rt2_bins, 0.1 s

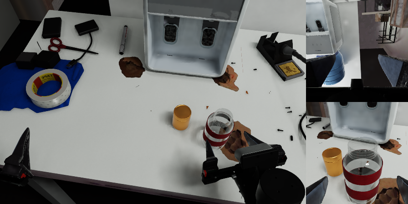R 354 -117 91, 88 38 -27, 40 -92 0, 88. L 244 303 200, 100 -3 0, 3 100 6, 88. Camera 70 -3 611, 56 11 -82, 19 -98 0

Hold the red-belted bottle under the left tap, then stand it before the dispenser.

0 130 129 127 128 128 128 0 128 128 128 128 128 128 0
